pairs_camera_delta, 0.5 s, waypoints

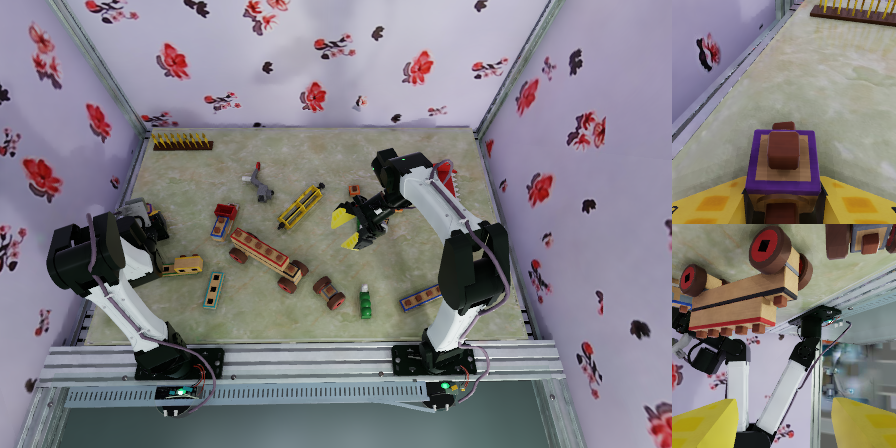R 12 24 816, -77 54 34, 43 83 -36, 48. L -541 -21 1018, -32 -57 75, 94 -29 18, 31. Camera 912, 2 -48 -88

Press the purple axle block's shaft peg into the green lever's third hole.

R: position x=+0 y=+0 z=+0 grip=-1 | L: position x=+5 y=-23 z=-33 rotation rx=-14.3 ry=+3.3 rz=-0.9 grip=-31
